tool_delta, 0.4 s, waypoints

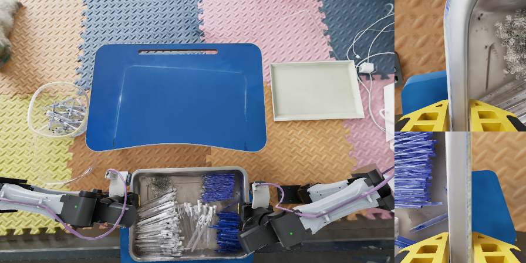R 137 891 -26, -30 90 31, 95 31 4, 14. L -240 898 -5, 29 94 18, 95 -30 2, 12. Camera 833, -2 97 25, 100 3 0

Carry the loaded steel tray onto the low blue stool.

R492510515498494506486 L506505518494505498488
